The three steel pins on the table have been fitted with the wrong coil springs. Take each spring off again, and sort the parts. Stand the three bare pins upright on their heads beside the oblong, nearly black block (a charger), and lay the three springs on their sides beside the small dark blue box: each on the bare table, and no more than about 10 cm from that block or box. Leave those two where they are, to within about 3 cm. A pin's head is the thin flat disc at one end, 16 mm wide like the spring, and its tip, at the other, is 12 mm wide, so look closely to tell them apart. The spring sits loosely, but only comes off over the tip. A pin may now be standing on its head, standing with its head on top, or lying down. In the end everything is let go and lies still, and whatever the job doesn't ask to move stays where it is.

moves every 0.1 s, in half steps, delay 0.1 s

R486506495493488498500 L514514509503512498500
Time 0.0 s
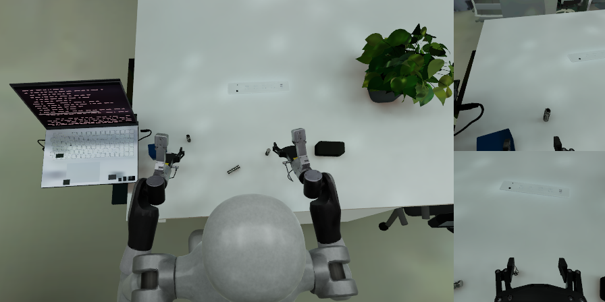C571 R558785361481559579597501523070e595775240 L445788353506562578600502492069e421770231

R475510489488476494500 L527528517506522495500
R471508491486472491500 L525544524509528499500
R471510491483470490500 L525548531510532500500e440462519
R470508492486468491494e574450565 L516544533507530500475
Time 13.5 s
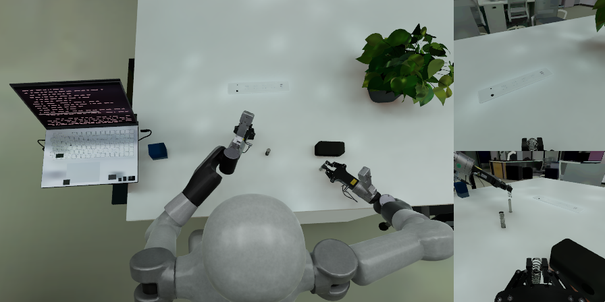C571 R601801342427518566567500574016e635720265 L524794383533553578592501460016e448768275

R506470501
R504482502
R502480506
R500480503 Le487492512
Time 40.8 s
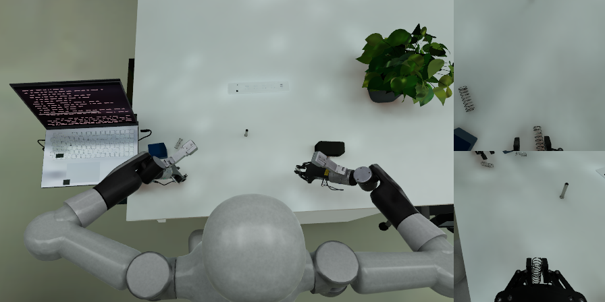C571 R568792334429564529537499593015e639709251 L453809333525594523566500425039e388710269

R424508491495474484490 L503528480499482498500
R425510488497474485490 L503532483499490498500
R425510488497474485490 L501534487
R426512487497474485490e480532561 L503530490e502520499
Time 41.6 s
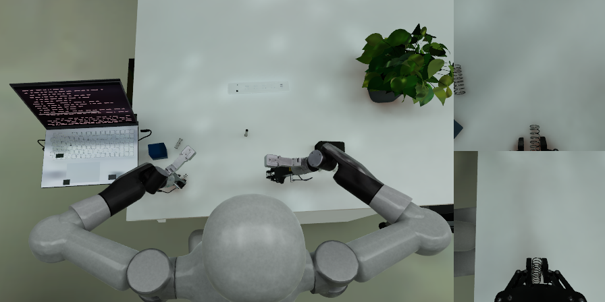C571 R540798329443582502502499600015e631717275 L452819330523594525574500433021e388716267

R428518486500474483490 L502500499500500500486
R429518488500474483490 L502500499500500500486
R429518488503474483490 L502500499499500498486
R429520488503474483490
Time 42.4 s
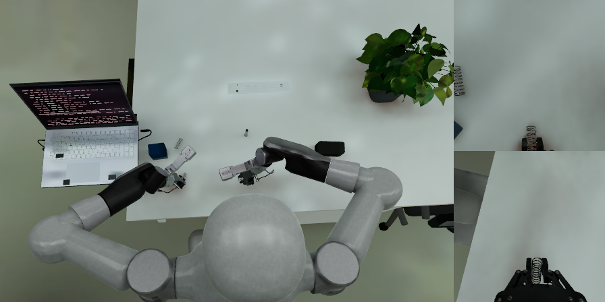C571 R513805326468594490467499594015e605722303 L453817329523594525574500433015e388716267

R441524486505478486490 L501464502
R460516489503484490490 L501472502
R470516492504486492490 L501486502
R474518494504488492490 L501494502
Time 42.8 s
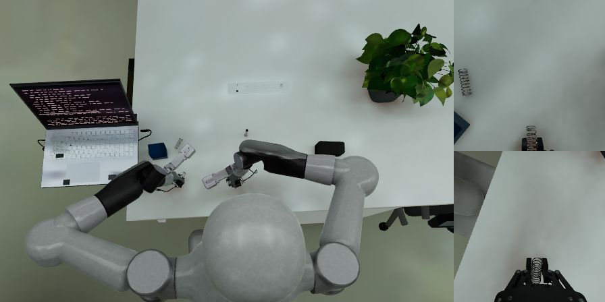C571 R503809324477597490455499589015e591723310 L452812330523594525574500433015e387714265

R474516492502488493490 L503496500
R482510496501492494490 L503498500
R486510495501494494490
R488512497502494496490
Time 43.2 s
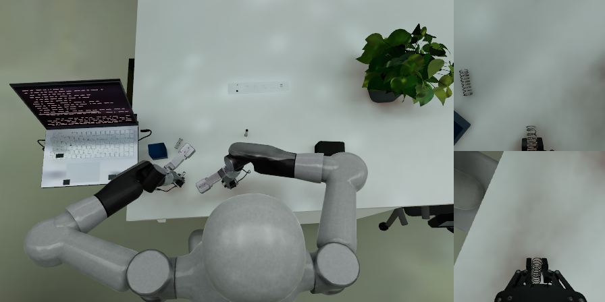C571 R498812324483598491449499586015e583723313 L452812330523594525574500433015e387714265

R489512495502494496490
R492512496
R492512496
R494514495499498498490
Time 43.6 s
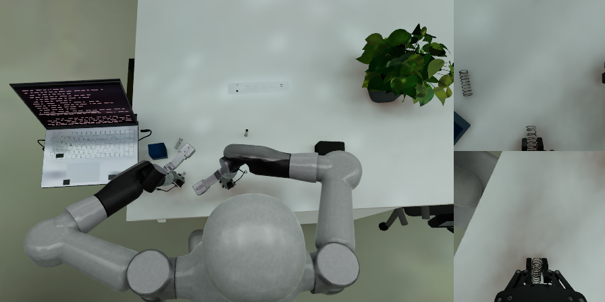C571 R496814324484598492447499585015e580724313 L453812330523594525574500433015e387714265

R495512494499498498514
R498508494499498498514
R500506497500498500511
R500504497
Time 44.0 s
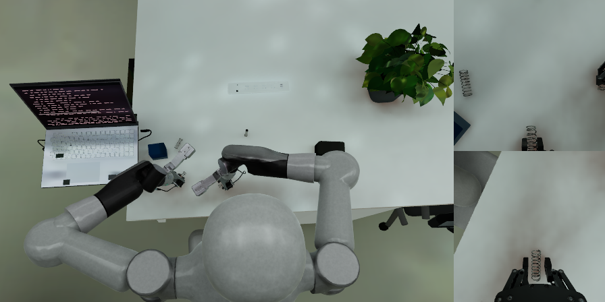C571 R495815324485599491446499584027e579724313 L453812330523594525574500433015e387714265

R500504497
R502504496
R500504497
hold
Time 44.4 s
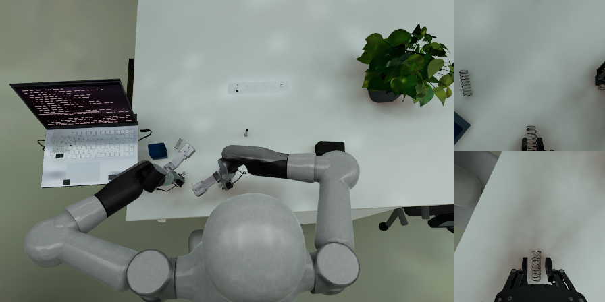C571 R496815323485598491446499584028e579724313 L453812330523594525574500433015e387714265

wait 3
L495500511500486500490
L491500521500472500490
R508482514498514501500 L486502528501468502490
R518466529497528502500 L485502531501464502490
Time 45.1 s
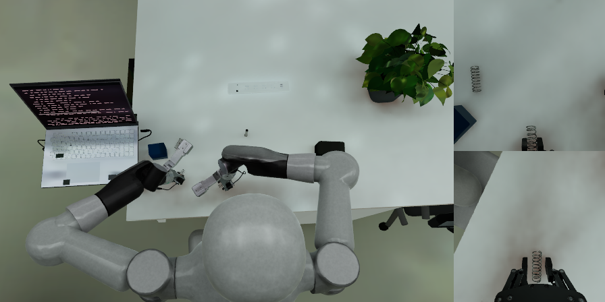C571 R496815323485598491447500585028e579724313 L451811333520594528582500443015e388715266

R526458546499536506500 L486504532500464500490
R531460552501540504500 L486506532500464500490
R536464553499540506508 L485508531500464500490
R535470551499538506508 L487508529500464500490
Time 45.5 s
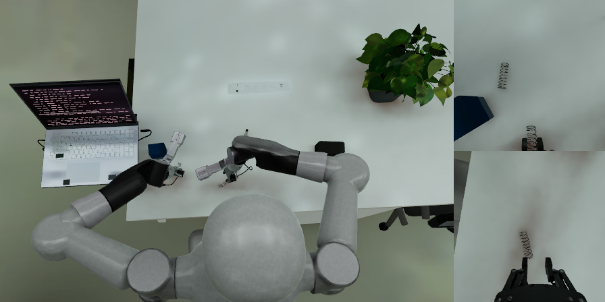C571 R501808332480598494471500596029e586724312 L449812339511594532595500468015e389717269

R539474553499540506509 L485512531501462502490
R536476553499540506506 L487514529501464502490e515528517
R538480556501540504507 L489520523500468500490e515530514
R538482556501540504505 L492524516499468498490
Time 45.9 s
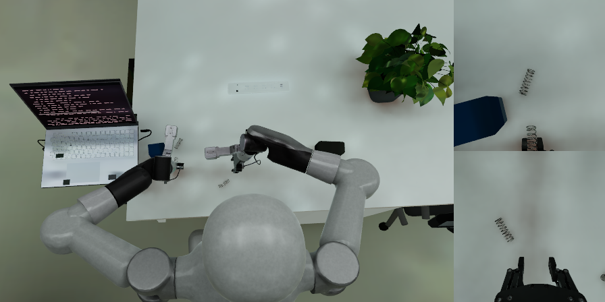C571 R509802344476597501502499600041e594726308 L446814346501594535600500497015e392722273

R538486556499540506500 L493524508500482500490
R538488556499540506500 L496520505
R537490557501540504500 L496514501498500501518
R535490558502540506500e512512489 L496508498498500501518
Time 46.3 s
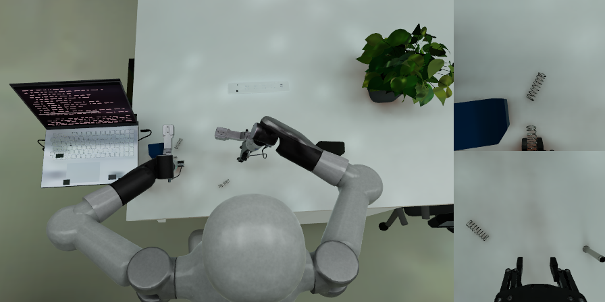C571 R516800355474596508527499596043e598729306 L445817347499594535600500505016e394724275

R532494558502538506500e510492497 L498504497500498500514
R538494562502538503500 L496504498
R534494567502540503500 L496490495
R530498568502540503500 L496474498
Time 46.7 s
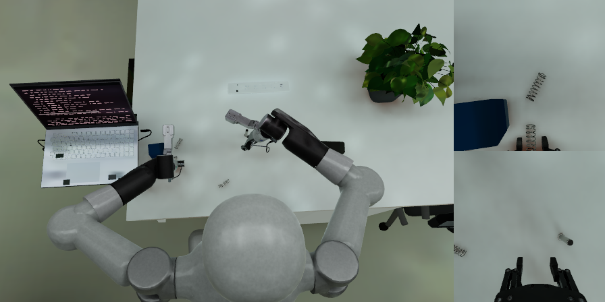C571 R523799369474595518557500582043e598729305 L445818346499594534600500505031e394724275

R517502564502536503500 L517468493501514502500
R507506557502532503500 L537470483501528502500
R500506527501518502500 L552480472500532500500
R496502505 L552486469500534500500
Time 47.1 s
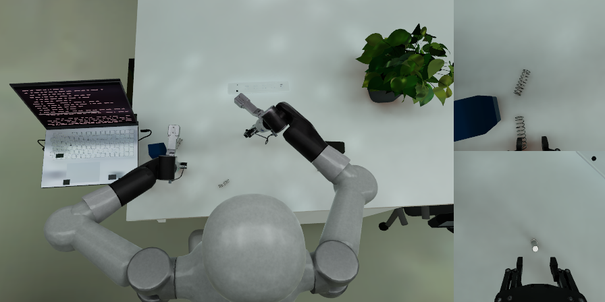C571 R526800379477594525572499569043e595730306 L451812344503594534600500492031e393722274

Re505472506 L557490466500536500500
Re506464508 L558490468500536500500
R511492509 L560492466500536500505e505510504
R506494505 L558494468502536499505e506514505
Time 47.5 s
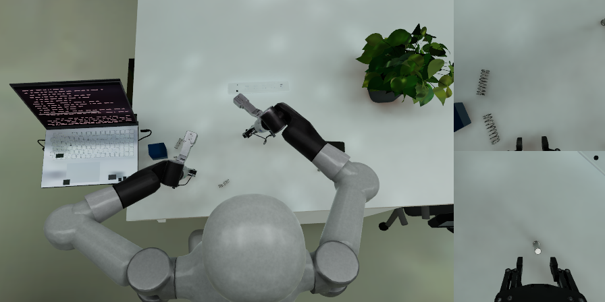C571 R525800379477594525573500568043e595728307 L462810337511594532594500466032e394722275

L563498464500536497500
Re504464509 L561500465500536500500
Re504456509 L561502465498536501500
R509494509 L562500470500536500500
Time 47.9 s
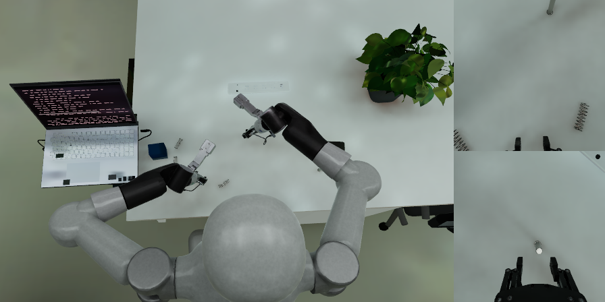C571 R524800379476594525573500568043e595725308 L475810330520594528582500442036e396724278

L537498483502522499500
L531500485500518500500
Re500464507 L534502485500520500500
Re499460508 L537502486500520500500
